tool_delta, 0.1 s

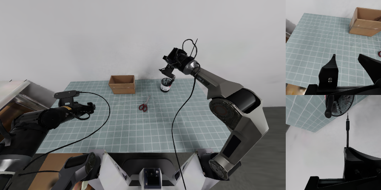R 207 317 510, 33 59 74, -83 -19 53, 5. L -312 388 214, -13 79 60, 98 2 19, 69. Camera 564, -1 79 61, 100 2 0

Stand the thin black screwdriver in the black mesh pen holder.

R490505501502492489495 L500500500500500500501
